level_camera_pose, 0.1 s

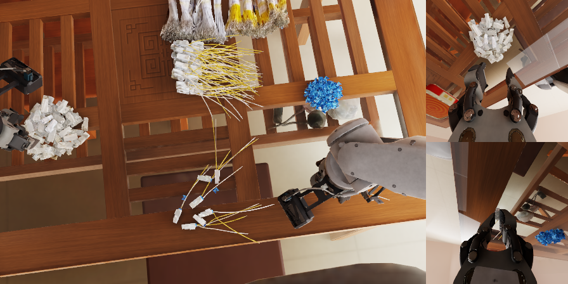R 233 957 197, 0 100 -1, -48 1 88, 9. L -358 846 271, 12 98 17, 83 0 -55, 40. Camera 979, 0 96 29, 100 0 0
R558739299500600499452501588009 L410712318512598517583500445040

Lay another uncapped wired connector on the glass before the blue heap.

R559741299500600499452500587000
